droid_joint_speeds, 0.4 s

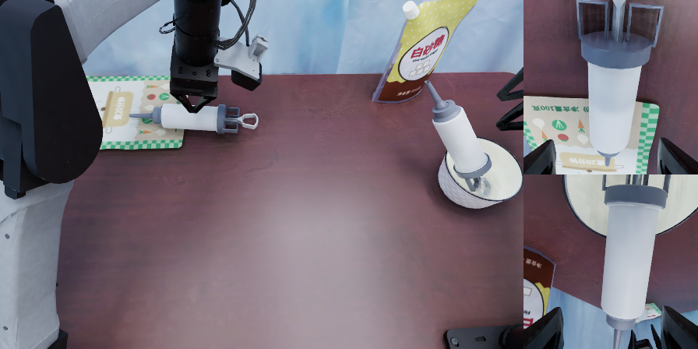R joints -19 93 79 -76 -32 99, 299 -319 162, 17 50 -85, -89 45 9, 63. L joints -27 130 121 -80 -11 64, 409 133 101, 10 16 -98, -100 3 -9, 64. Camera -11 56 535, 50 -5 -86, -6 -100 2

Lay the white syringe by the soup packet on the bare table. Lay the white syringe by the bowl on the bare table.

[-0.01, 0.00, -0.03, 0.02, -0.01, 0.05, 0.37, -0.02, 0.05, 0.04, 0.01, -0.01, 0.04, 0.36]
